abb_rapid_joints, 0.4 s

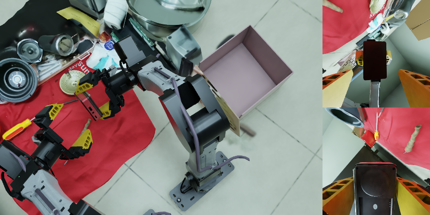R joints -6 103 56 -19 -73 75, 357 -8 141, 23 94 -26, -78 1 -63, 69. L joints 15 89 49 -25 73 -76, 327 54 171, 37 -89 -27, 77 13 63, 94. Camera 1 30 1042, 23 -20 -95, -63 -77 1
T_ROB_R: MoveAbsJ [-6.0,102.7,56.3,-19.0,-72.7,75.1], vmax, fine, tool0;
T_ROB_R: g_MoveTo 68.9;
T_ROB_L: MoveAbsJ [15.1,89.2,49.3,-24.8,73.0,-75.9], vmax, fine, tool0;
T_ROB_L: g_MoveTo 94.0;

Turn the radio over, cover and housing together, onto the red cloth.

T_ROB_R: MoveAbsJ [-6.0,102.8,56.3,-19.3,-72.7,74.6], vmax, fine, tool0;
T_ROB_R: g_MoveTo 57.3;
T_ROB_L: MoveAbsJ [13.4,89.7,50.7,-23.0,72.6,-77.7], vmax, fine, tool0;
